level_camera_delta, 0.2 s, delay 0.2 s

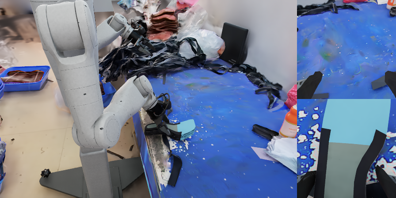R 98 645 756, 54 84 -1, 1 -2 -100, 76. L 25 427 1196, 80 58 -16, -22 4 -97, 82. Camera 683, 0 54 84, 100 0 0

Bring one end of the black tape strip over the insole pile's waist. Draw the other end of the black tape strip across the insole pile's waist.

R487434454498474505501 L527555458522549523492
